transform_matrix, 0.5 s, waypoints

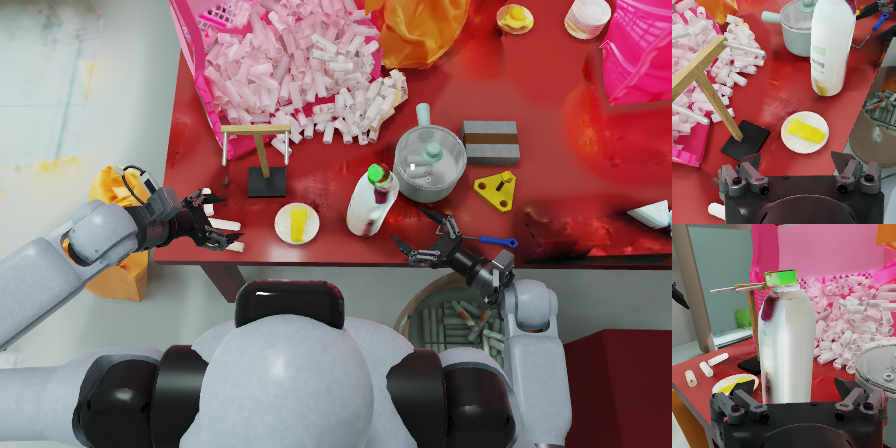R 379 -193 130, 66 73 -21, 73 -68 -9, 90. L 362 160 192, 39 -53 -76, -86 -51 -9, 80. Camera -39 -33 1208, 36 -1 -93, 0 -100 1
right matrix: 0.205 0.726 0.657 0.379 0.090 -0.682 0.726 -0.193 0.975 -0.090 -0.205 0.130; gripper: 0.090
left matrix: 0.337 -0.858 0.389 0.362 -0.682 -0.507 -0.528 0.160 0.650 -0.087 -0.755 0.192; gripper: 0.080

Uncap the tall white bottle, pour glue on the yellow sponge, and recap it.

right matrix: 0.191 0.749 0.634 0.385 0.073 -0.655 0.752 -0.184 0.979 -0.097 -0.180 0.127
left matrix: -0.023 -0.997 0.073 0.413 -0.819 -0.023 -0.573 0.040 0.573 -0.073 -0.816 0.236; gripper: 0.073
